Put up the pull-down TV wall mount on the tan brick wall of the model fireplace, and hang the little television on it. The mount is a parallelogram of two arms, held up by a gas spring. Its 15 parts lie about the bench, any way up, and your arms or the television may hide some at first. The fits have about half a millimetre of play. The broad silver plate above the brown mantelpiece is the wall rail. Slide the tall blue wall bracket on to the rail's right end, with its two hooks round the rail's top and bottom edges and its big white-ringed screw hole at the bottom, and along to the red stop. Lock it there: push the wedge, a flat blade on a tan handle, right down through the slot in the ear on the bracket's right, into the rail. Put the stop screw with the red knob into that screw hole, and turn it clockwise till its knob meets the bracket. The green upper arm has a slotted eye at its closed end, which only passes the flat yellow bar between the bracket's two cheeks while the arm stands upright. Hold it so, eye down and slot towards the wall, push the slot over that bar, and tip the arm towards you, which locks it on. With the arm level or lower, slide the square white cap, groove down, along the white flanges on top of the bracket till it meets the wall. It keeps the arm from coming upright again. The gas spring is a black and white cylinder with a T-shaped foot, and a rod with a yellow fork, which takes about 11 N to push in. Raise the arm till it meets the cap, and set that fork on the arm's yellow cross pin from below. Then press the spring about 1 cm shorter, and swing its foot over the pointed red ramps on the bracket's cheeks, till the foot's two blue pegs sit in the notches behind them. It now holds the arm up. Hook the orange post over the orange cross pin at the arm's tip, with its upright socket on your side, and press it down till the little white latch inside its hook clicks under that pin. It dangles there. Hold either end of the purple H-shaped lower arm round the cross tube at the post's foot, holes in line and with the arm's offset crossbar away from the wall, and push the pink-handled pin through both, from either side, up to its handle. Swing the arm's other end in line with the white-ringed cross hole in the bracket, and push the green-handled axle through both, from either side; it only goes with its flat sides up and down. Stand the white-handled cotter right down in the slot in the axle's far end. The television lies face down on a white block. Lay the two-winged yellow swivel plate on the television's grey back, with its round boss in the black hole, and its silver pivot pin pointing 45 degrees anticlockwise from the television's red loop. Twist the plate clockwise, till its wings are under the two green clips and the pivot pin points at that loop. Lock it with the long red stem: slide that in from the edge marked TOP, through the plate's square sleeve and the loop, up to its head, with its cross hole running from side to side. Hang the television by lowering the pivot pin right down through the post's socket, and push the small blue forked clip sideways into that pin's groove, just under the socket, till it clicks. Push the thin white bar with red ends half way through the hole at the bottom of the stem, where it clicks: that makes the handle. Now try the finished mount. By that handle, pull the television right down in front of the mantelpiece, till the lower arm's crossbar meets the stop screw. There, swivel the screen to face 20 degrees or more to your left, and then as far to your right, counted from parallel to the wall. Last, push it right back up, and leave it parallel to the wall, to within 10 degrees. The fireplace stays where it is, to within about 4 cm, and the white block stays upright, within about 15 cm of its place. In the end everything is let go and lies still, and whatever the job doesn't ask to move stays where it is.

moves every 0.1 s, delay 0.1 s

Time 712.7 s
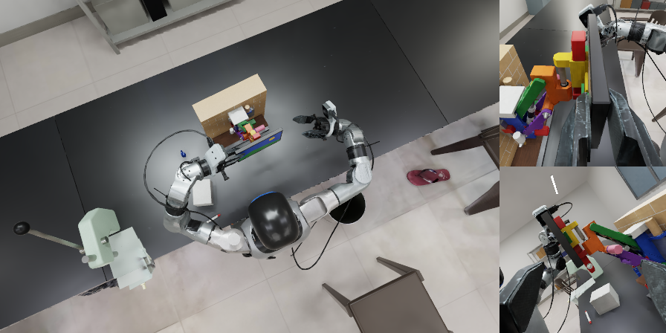C578 R539727334405468495476560576081e590736293 L492713309585524547549499413012e442727257

L500509499
L500507499
L500507499
L500507499
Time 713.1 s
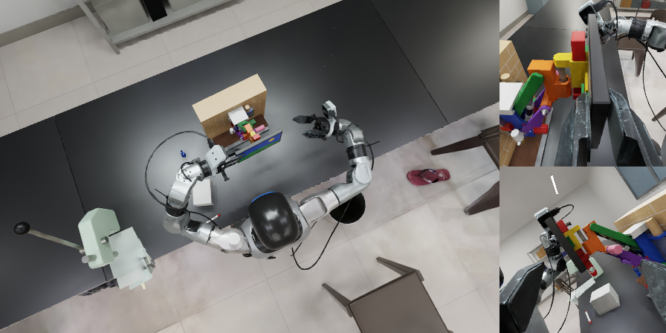C578 R539727334405468495476560576081e590736293 L492716309585525547549498413012e442729257

L500506499
L501506499
L501506499
L500506499
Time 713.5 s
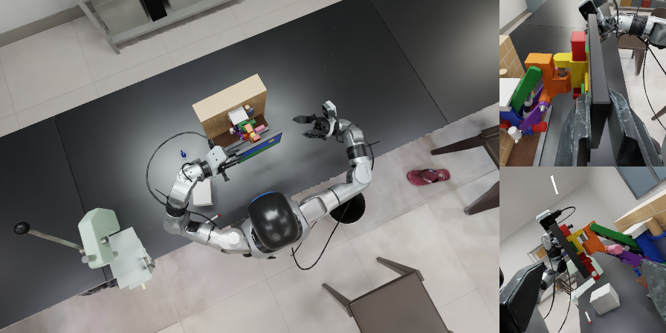C578 R539727334405468495476560576081e590736293 L492718308585525547549498413012e441730256

L500506499
L500506499
L500506499
L500506499
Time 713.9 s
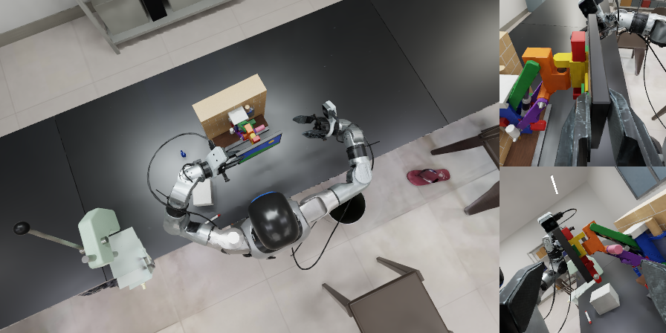C578 R539727334405468495476560576082e590736293 L492720308585525547549498413012e441732256

L500506499
L501505499
L500504499
L500502500
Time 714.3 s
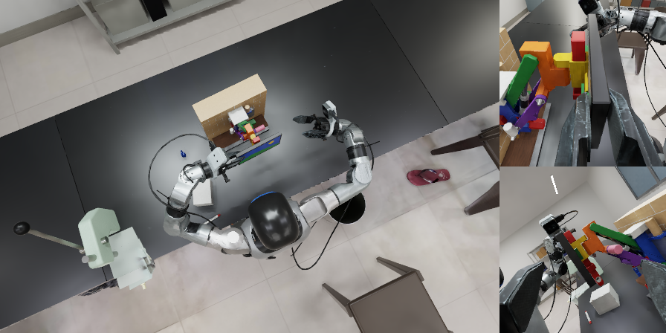C578 R539727334405468495476560576082e590736293 L493722308585525547549498413012e441733255

hold
hold
hold
L500500499501500500514
L500500499501500500505
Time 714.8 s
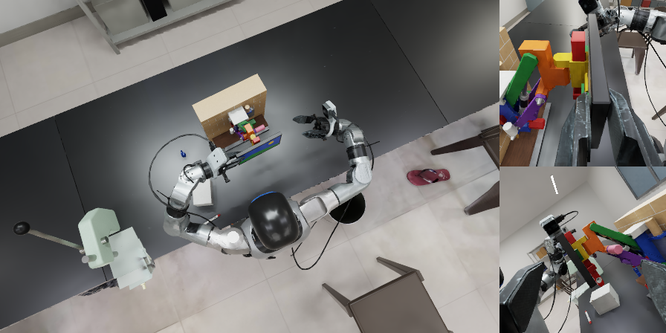C578 R539727334405468495476560576082e590736293 L493722308585525547549498413013e441733255

hold
L500504499
L500504500
L500503500
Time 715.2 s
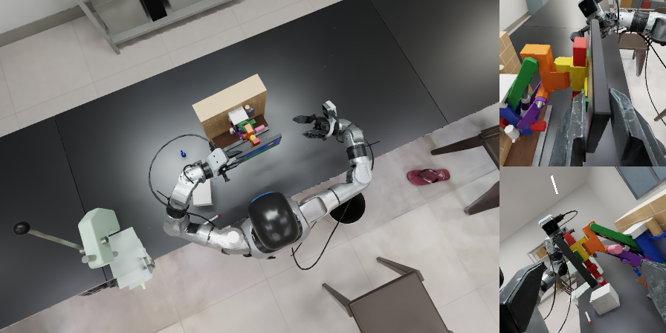C578 R539727334405468495476560576082e590736293 L493721308585524547549499413017e441733255

L500502500
L500502499
L500502499
L500502499
L500502500
L500502500
L500502500
L500502500
L500502499
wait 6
L500500500500500500518
L500500500500500500518
